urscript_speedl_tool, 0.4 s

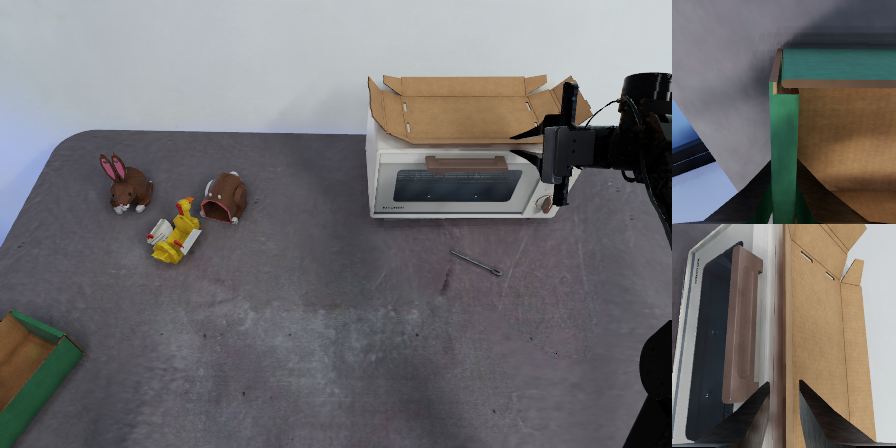R 285 492 542, -58 53 62, -1 -76 64, 17. L -532 702 128, 5 100 -2, 39 0 92, 8. Camera 739, 1 79 62, 100 -1 0

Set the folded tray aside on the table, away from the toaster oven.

speedl(in_tool([-0.001, 0.003, 0.070, 0.00, 0.00, 0.00]), a=5) # right
rq_move(207) # right
speedl(in_tool([0.001, -0.001, 0.002, -0.01, 0.00, 0.00]), a=5) # left
rq_move(164) # left
